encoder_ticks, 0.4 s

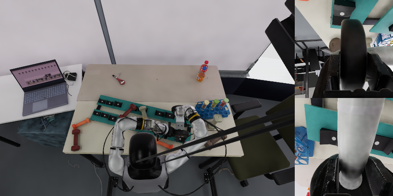R joints -109 -76 101 15 -27 -59 53, 317 -239 136, 26 -18 -95, 13 98 -15, 32. L joints -118 14 -94 3 81 -27 4, 205 -189 132, 1 -69 -73, 99 -12 12, 27. Camera -126 -12 1092, 53 -2 -85, -4 -100 -1
806,1188,3193,2216,1742,1371,2649,32,706,2211,974,2084,2965,1743,2095,27

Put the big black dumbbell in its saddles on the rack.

791,1157,3227,2263,1818,1383,2733,0,714,2161,946,2209,3074,1812,2296,0
